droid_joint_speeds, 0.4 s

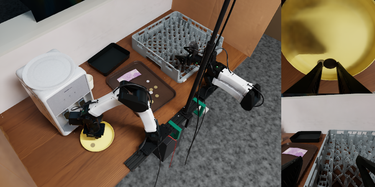R joints -1 1 1 -5 -8 1, 242 -233 188, 99 11 -8, 11 -99 -2, 93. L joints 42 104 65 -51 1 92, 228 465 50, 1 1 -100, -76 -65 -1, 25. Camera -302 672 1134, 42 -42 -80, -70 -71 1

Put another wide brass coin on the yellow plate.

[0.00, 0.00, 0.00, 0.00, 0.00, 0.00, 0.00, 0.04, 0.08, 0.00, 0.07, 0.01, 0.04, 0.78]
